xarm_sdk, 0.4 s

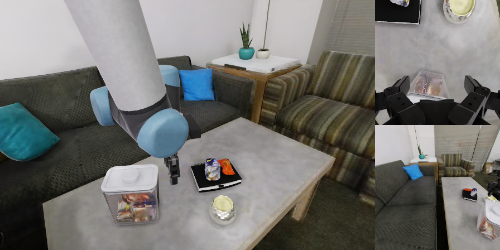R 592 27 181, 0 0 -100, -53 -85 0, 85. Camera 303 -309 576, 65 59 -48, 67 -74 -2
arm.set_servo_cartesian([591.6, 27.3, 181.2, 180.0, -0.2, -32.1])
arm.set_gripper_position(849)

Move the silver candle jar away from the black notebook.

arm.set_servo_cartesian([606.5, 12.9, 168.7, 180.0, -0.1, -29.7])
arm.set_gripper_position(850)
